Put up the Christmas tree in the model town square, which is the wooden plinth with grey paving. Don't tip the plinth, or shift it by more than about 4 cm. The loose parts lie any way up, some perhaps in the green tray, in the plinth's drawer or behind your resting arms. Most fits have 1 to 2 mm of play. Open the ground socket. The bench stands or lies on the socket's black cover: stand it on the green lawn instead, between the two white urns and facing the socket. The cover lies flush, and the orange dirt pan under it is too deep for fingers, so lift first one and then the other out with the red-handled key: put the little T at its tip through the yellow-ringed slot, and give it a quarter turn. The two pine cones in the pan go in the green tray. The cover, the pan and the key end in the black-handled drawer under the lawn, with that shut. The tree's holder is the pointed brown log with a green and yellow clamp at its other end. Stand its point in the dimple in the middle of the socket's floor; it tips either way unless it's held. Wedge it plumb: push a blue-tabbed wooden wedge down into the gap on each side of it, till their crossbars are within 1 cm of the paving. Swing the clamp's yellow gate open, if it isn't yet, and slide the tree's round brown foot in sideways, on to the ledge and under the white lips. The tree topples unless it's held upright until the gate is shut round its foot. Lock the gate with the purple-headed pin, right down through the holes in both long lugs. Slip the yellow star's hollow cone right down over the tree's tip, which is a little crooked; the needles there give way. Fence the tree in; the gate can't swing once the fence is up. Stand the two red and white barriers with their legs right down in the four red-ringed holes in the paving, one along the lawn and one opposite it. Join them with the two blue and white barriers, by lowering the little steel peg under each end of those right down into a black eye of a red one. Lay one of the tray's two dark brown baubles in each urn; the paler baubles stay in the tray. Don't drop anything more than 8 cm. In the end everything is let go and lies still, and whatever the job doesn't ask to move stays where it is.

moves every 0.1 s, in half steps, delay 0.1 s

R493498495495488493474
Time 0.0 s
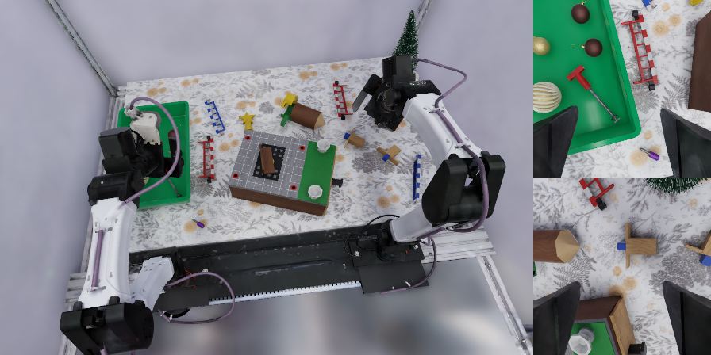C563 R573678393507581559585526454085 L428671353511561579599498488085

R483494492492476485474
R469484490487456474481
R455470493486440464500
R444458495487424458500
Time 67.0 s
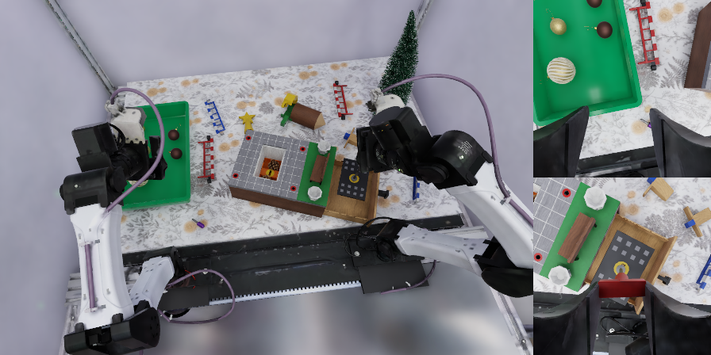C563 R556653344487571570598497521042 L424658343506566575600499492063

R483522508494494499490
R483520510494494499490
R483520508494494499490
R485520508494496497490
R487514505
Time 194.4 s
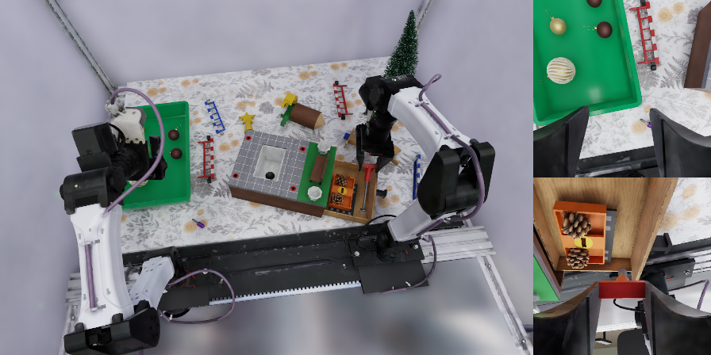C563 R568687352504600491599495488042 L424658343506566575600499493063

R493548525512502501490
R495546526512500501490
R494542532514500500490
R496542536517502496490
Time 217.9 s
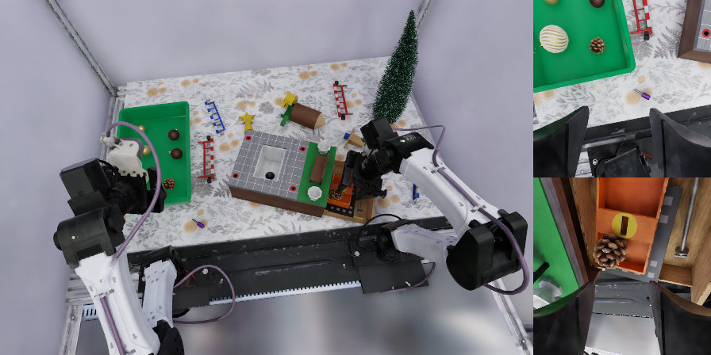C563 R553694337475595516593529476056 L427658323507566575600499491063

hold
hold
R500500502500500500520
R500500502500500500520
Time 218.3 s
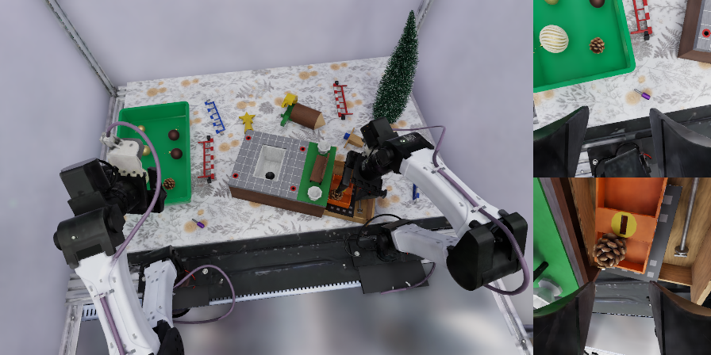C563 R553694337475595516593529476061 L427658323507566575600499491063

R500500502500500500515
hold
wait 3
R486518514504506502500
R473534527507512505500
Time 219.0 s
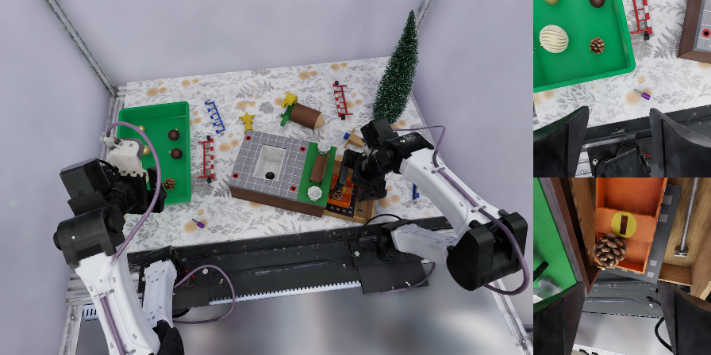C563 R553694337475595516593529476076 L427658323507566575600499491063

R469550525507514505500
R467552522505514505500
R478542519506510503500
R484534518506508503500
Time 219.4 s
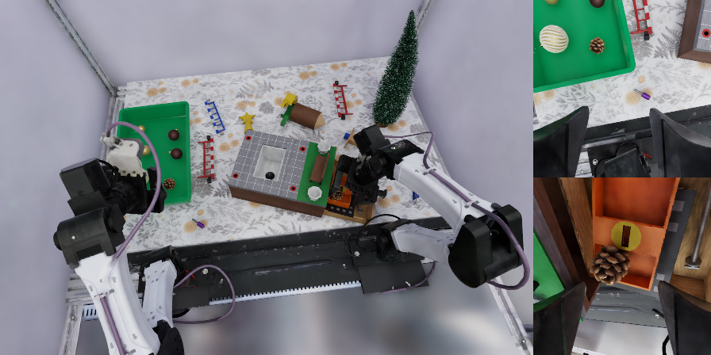C563 R550703337474595515592529472076 L427658323507566575600499491063

R492520515504506500500
R495512509502506500500
R495508507
R495508507
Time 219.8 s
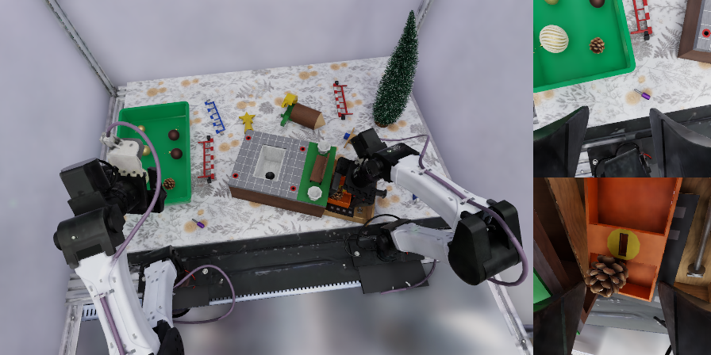C563 R550704337474595515591529472076 L427658323507566575600499491063

R495508507
R495508507
R495508507
R495508507
R495508507
R495508507
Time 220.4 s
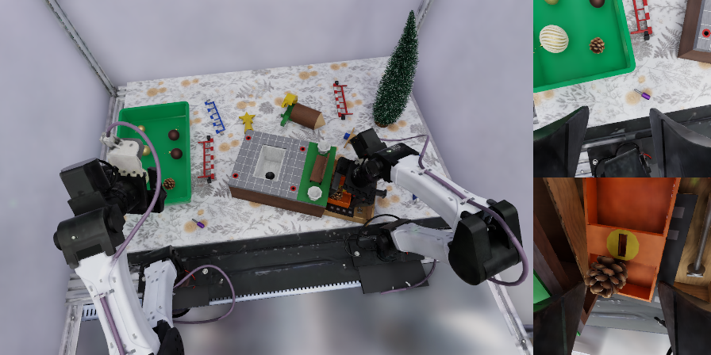C563 R550704337475596515591529471075 L427658323507566575600499491063

R495508507
R495508507
R495508507
R495508507
R495508507
R495508507502502500468
R495508507502502500468
R495506505502500500476
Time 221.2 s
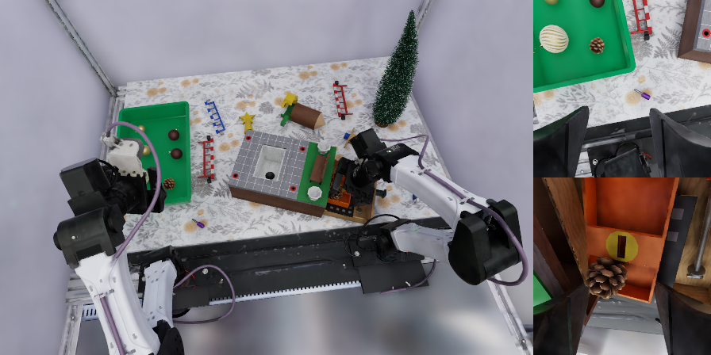C563 R549705339473595517590531470047 L427658323507566575600499491063

R502504496
R507504491
R507498493
R505498493
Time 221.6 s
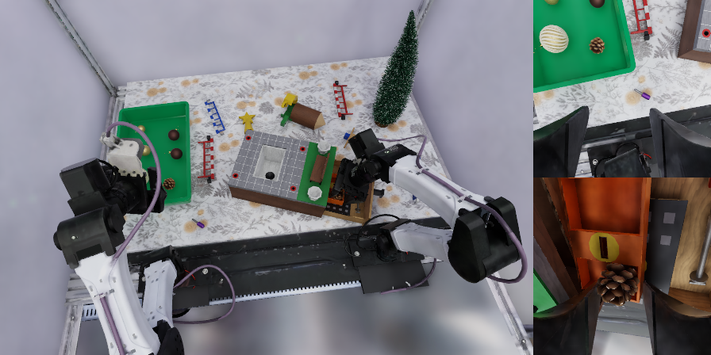C563 R549706339473595517590531470044 L427658323507566575600499491063

R502498500
R499496508502498500500
R499502508
R497508510
R501514508
R503520508500498500500
R506520503498500498500
R508522497496500496500
R511522495496498496500
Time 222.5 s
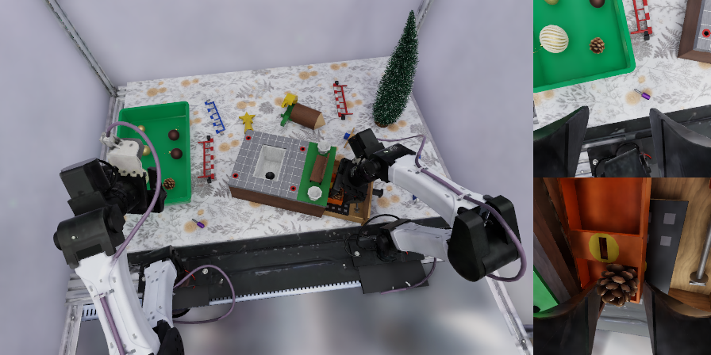C563 R548706339472594517590532470044 L427658323507566575600499491063

R515522496497500494500
R514522498497500494500
R513522495497498494500
R513522495497498494500
R513522495497500494500
R513522495497500494500
R515522496497500494500
R514522498497500494500
R514522498497500494500
R513522495497500494500
R513522495497498494500
R513522495497500494500
R515522496497500494460
R514522498497500494460
R514522498497500494460
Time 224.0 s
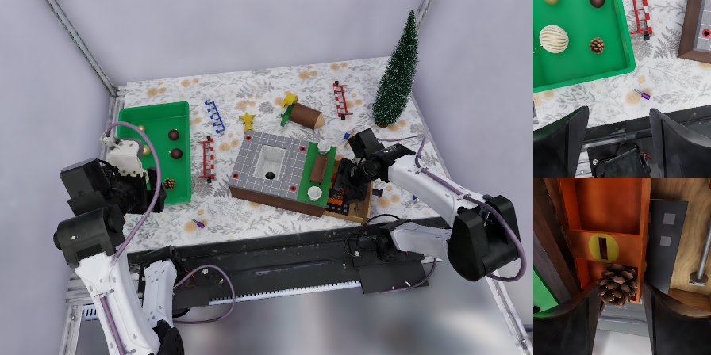C563 R548706339472594517590532470043 L427658323507566575600499491063

R513522495497500494460
R513522495497498494460
R507496495496500496490
R503470492496500498490
R502454496498500500490
R500440504502500500490
R495448509506500503490
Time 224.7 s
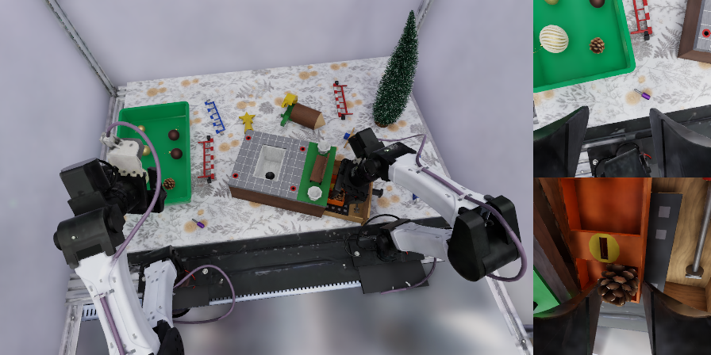C563 R549704337474596513591529469042 L427658323507566575600499491063

R492456515509500505490
R492468515509500505490
R492470517509500505490
R490470519509500505490
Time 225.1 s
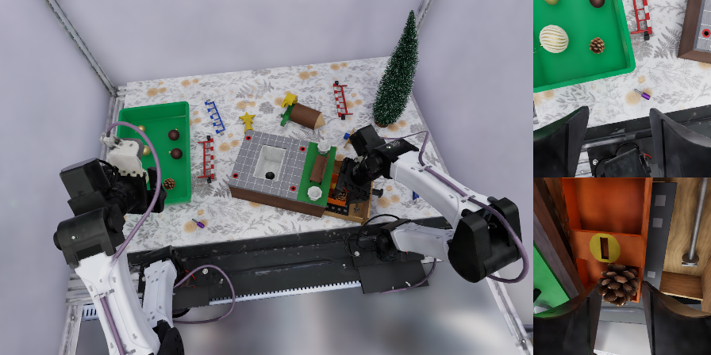C563 R549702337475596513591528469041 L427658323507566575600499491063

R489470521511500507490
R487472521511500507490
R487474521511500507490
R487476521511500509490
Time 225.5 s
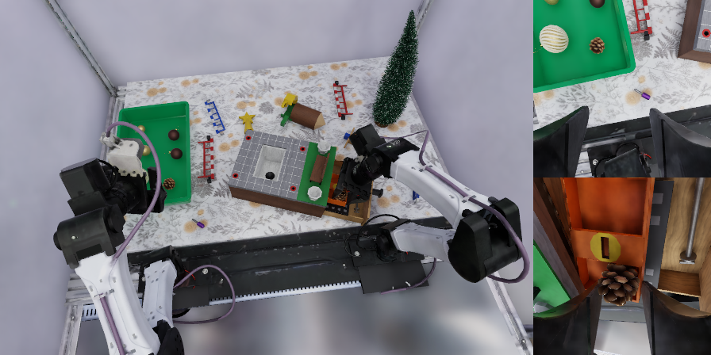C563 R550701337476596512591526469041 L427658323507566575600499491063

R487480521511500509490
R485484520509500509490
R486492514505500507462
R493506505500500504465
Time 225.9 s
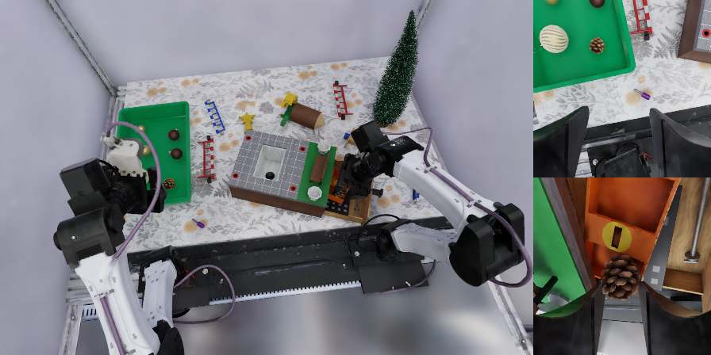C563 R547696340471594519590533472033 L427658323507566575600499491063

R503520492494502497468
R512526481489502493468
R512526481489502493468
R512526481489502493490
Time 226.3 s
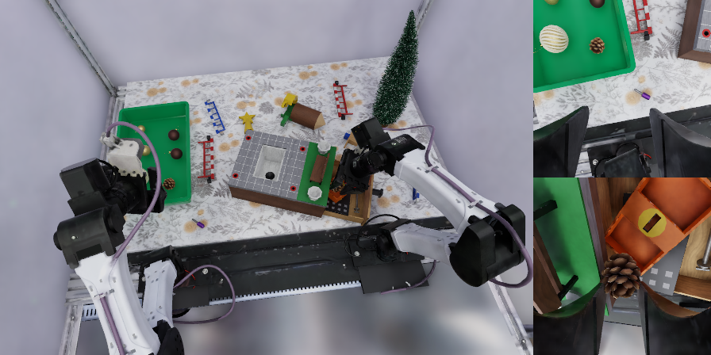C563 R546696341470593521589535473033 L427658323507566575600499491063

R512522483491502493490
R509512489495500495490
R507504495
R506502497
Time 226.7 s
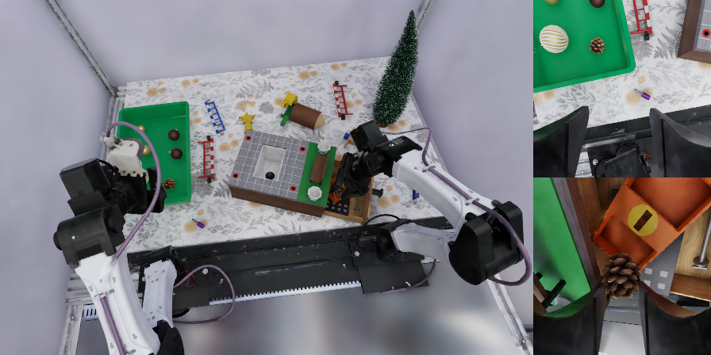C563 R547698340471594518590533471033 L427658323507566575600499491063

R505502495
R505502495
R505502495
R504500496
hold
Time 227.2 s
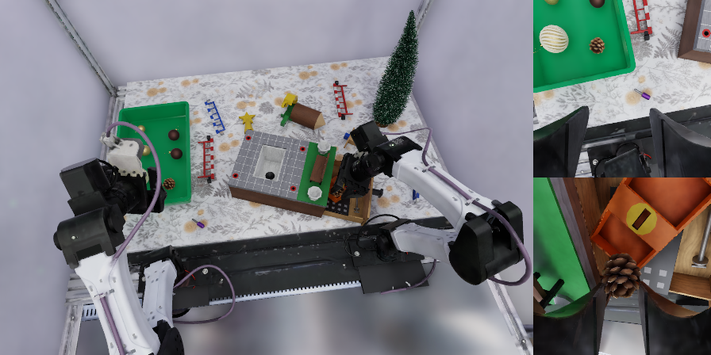C563 R547698339471594517590533471033 L427658323507566575600499491063

hold
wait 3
R497508510504500502490
R492516517508500503490
R492524517508500503490
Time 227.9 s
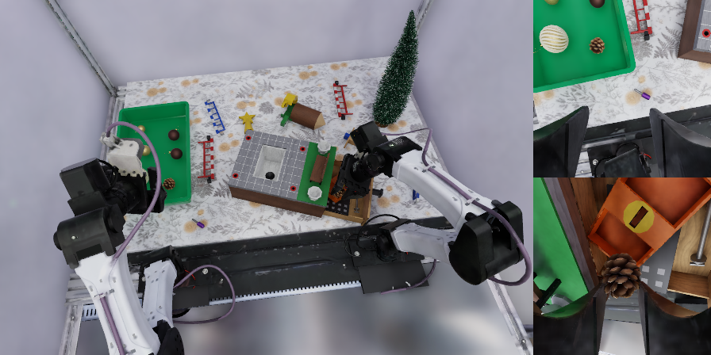C563 R548699339472595516590532470033 L427658323507566575600499491063

R492528519508500503490
R495534507
R498538500498500500490
R498526498498498500490
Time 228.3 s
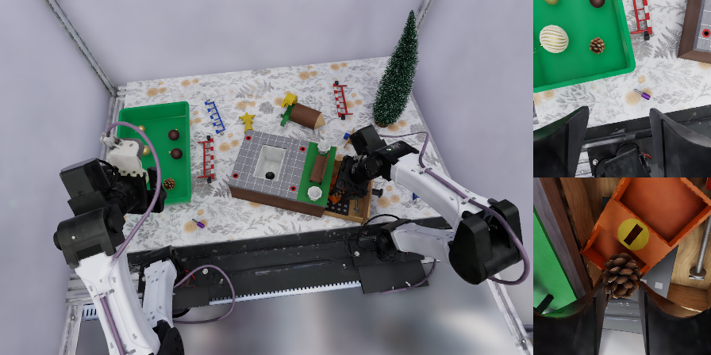C563 R548703340472594519590533471033 L427658323507566575600499491063

R499522492494500499490
R501522490494500499490
R503522490492500497490
R503522490492500497490
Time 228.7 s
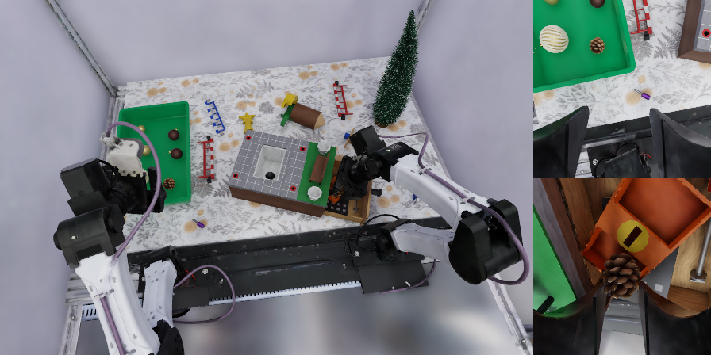C563 R547703340471594520590534472033 L427658323507566575600499491063

R503522490492500497490
R503522490492500497490
R503522490492500497490
R503522490492500497490
R503520490492500497490
R503522490492500497490
R503522490492500497490
R503522490492500497490
R503522490492500497490
R503522490492500497490
R503520490492500497514
R503520490492500497513
R503520490492500497513
R500512496
R498502504
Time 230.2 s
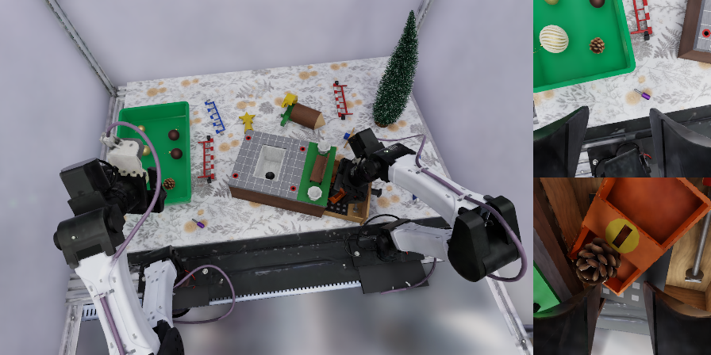C563 R548706338472595516590531470045 L427658323507566575600499491063

R497498506
R497498506
R504484496497498492500
R513470489490498481500
R518454488492498483500
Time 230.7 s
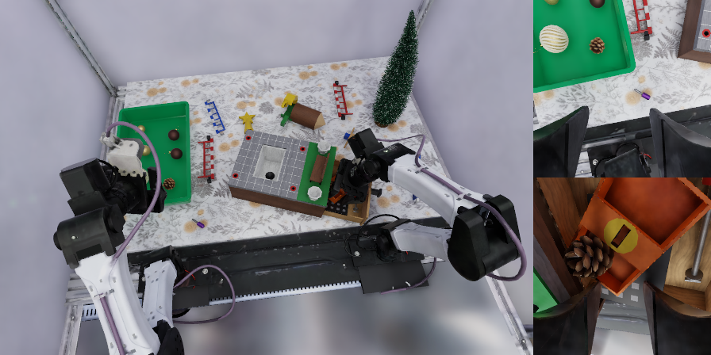C563 R548705338474596514591529470045 L427658323507566575600499491063

R520440488493498487500
R518436488499500494500
R517434490502500496500
R513446491
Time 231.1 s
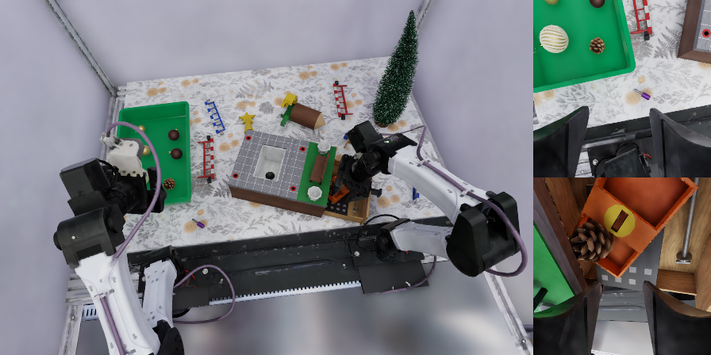C563 R550698338479597512592524470045 L427658323507566575600499491063

R511462495
R509478495
R508484497
R506482501
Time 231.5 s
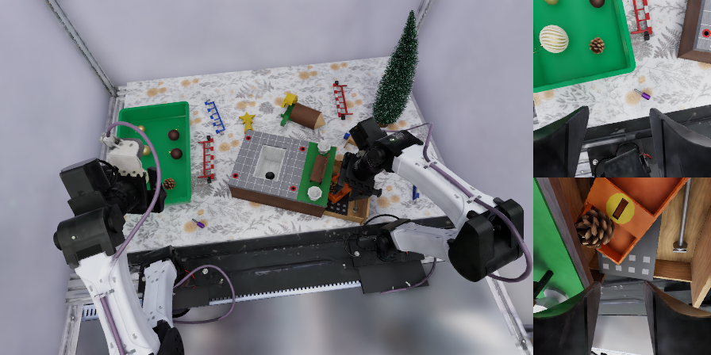C563 R550696337479597512592524470045 L427658323507566575600499491063

R506482501
R504484502
R502488502
R500494500
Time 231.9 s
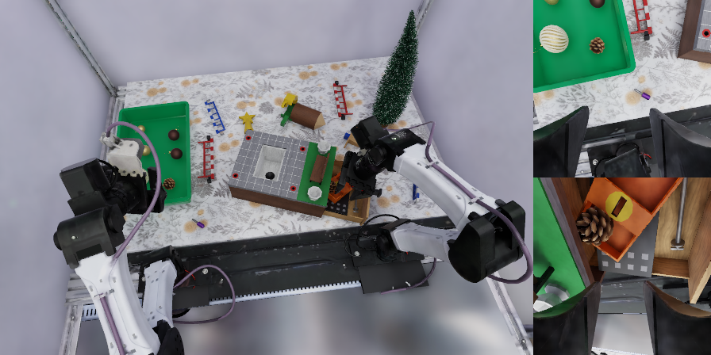C563 R551694337479597513592524470045 L427658323507566575600499491063

hold
hold
hold
hold
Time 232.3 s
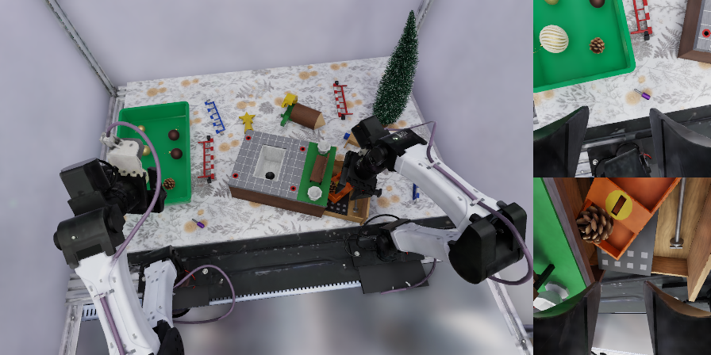C563 R551694337480597513593524470045 L427658323507566575600499491063

R488518513504500504505
R477534525509500507505
R475552525507500505500
R478566516502500504500
R487564507496500500500
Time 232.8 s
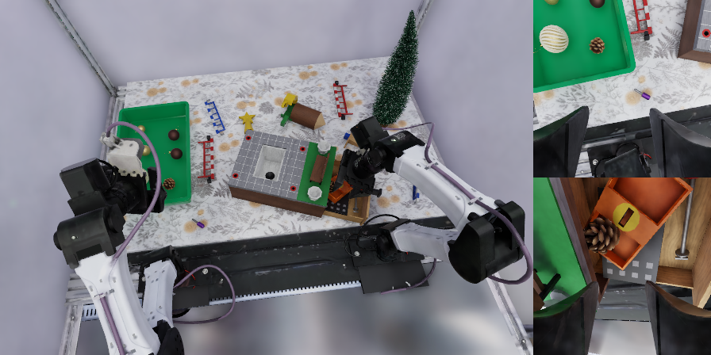C563 R550698340478596516592526471050 L427658323507566575600499491063

R492556501
R496540496496502500500
R499530488494502499500
R499524488494502499500
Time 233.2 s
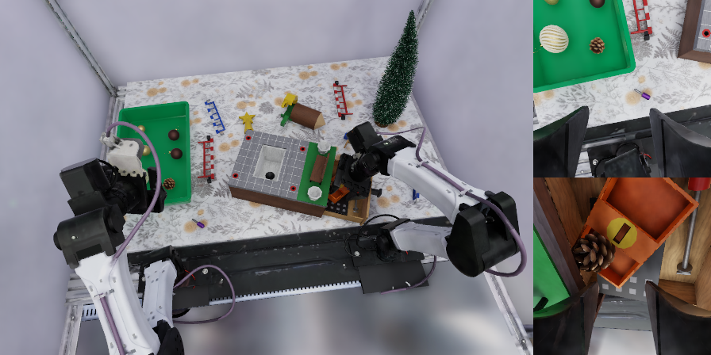C563 R550702340479596516592525471050 L427658323507566575600499491063

R499522490
R499522490494502499500
R497520490
R497520490
R499520490
R499518490
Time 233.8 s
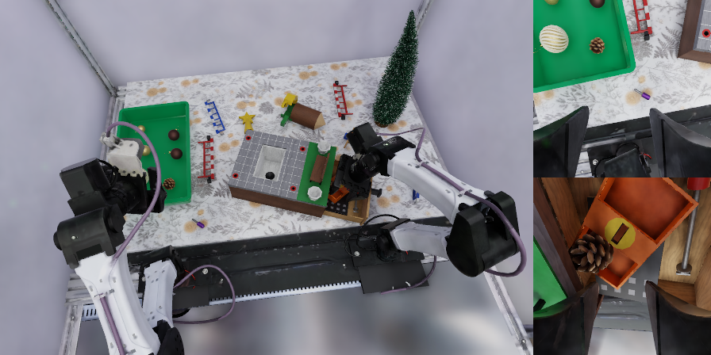C563 R550703339479597515592525471050 L427658323507566575600499491063

R497512494
R496504500
R496500502
hold
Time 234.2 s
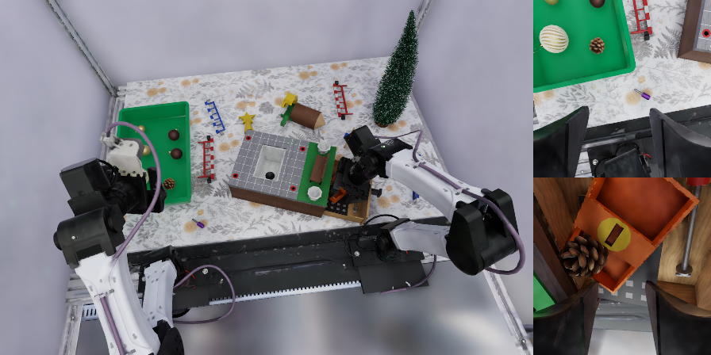C563 R550705339479597514592524470050 L427658323507566575600499491063

hold
hold
R500500498500500500494
R500500498500498500494
R500500498500498500495
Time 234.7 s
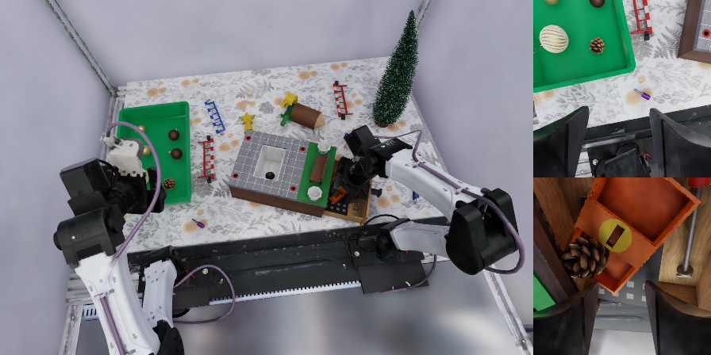C563 R549705339479597514592525470044 L427658323507566575600499491063

hold
R502500496
R502500496
R498506502502500500500
R495512507506500503500
R497520506
R500528504504500500500
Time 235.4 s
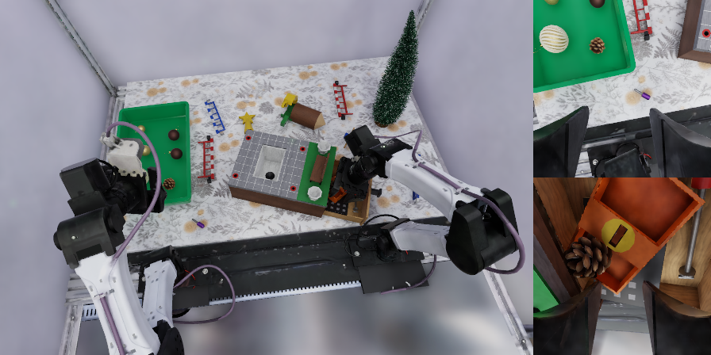C563 R548705339477596515592527470044 L427658323507566575600499491063

R506526497498500496500
R515526490495502491500
R518526488493502489500
R520526486491502489500
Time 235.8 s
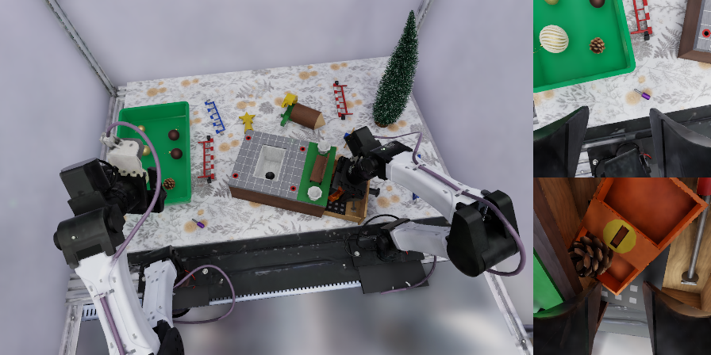C563 R547705340474595517591530471044 L427658323507566575600499491063

R520526486491502489500
R520526486491502489500
R520526486491502489500
R520526486493502489500
R520526486493502489500
R520526486491502489500
R520526486491502487500
R522526486491502487500
R522524486491502487500
R522524486491502487500
R522526486491502487500
R522524486491502487460
R522524486491502487460
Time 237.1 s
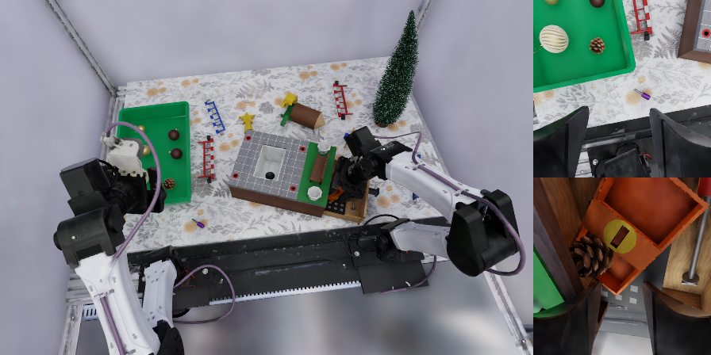C563 R546705341472594517590532472032 L427658323507566575600499491063

R526526485492502485468
R537530478490502481490
R541532477489502477494
R539532476488502478495
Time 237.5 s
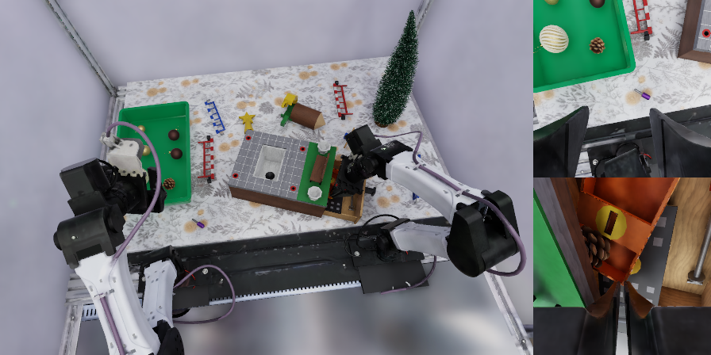C563 R545704341469593518589535472005 L427658323507566575600499491063

R539532478490502479495
R530506481492500483496
R522478486495498489496
R519464490497498490497
R512450499501498494500
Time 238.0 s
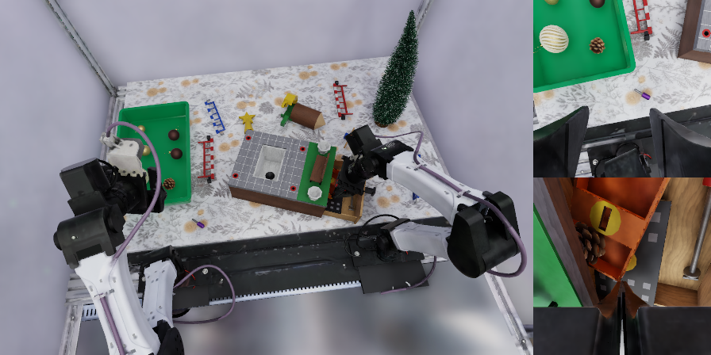C563 R547704339473595514591530470000 L427658323507566575600499491063

R503450512506498499500
R500462514508500501500
R503476508
R503482506
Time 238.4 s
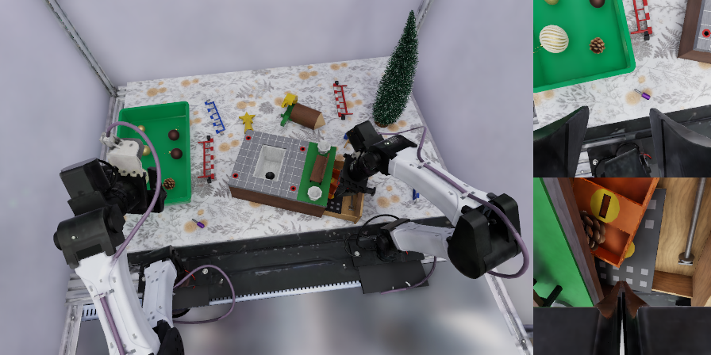C563 R547700339473595514591530471000 L427658323507566575600499491063

R503482508
R501482510506500499500
R501482512506500501500
R499486512
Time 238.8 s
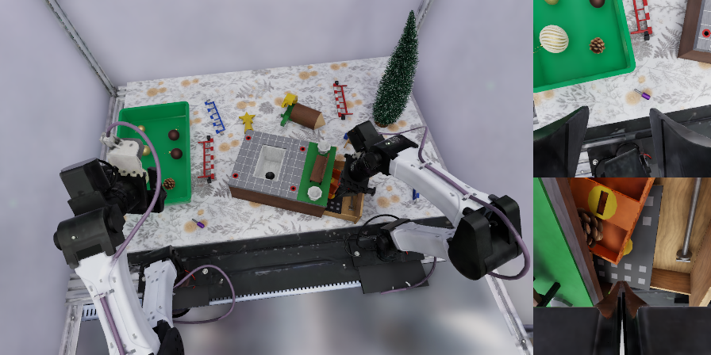C563 R547698339474595516591530471000 L427658323507566575600499491063

R501494506
hold
hold
hold
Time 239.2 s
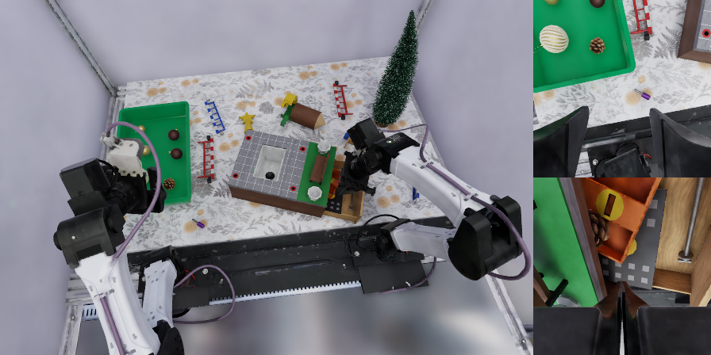C563 R547697340473595516591530472000 L427658323507566575600499491063

hold
R495504507504500502500
R492508513508500503500
R490516513508500503500
R491524511506498503500
